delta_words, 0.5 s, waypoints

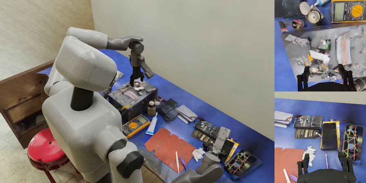R 374 884 574, 43 60 68, 84 1 -54, 72. L -1 849 1031, 3 100 -3, -74 1 -67, 72. Camera 1054, 0 67 74, 100 0 0

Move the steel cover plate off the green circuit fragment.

L right 14 down 15 near 4 tipaway 1 cw 1 tipleft 2
